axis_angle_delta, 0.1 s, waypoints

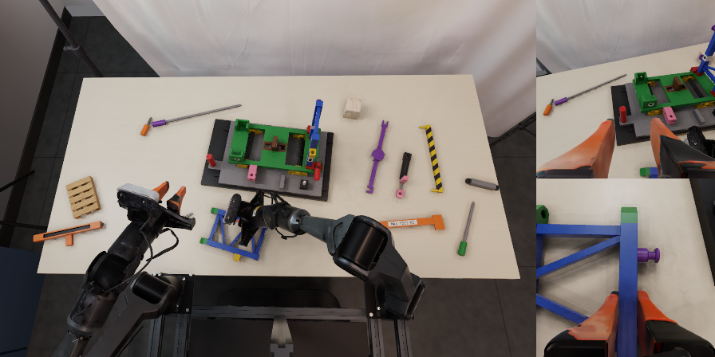R 211 108 23, 15 50 -86, 96 -27 1, 16. L 214 232 296, 84 -25 -48, -29 -96 -1, 29. Camera 2 -3 980, 33 3 -94, 2 -100 -3

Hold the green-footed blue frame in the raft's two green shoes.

right position: 0.6 -0.1 4.1; rotation: 0.13 0.90 0.43 0.8; gripper: 0.0
left position: 0.0 0.0 0.0; rotation: 0.10 0.85 -0.53 0.8; gripper: 3.0
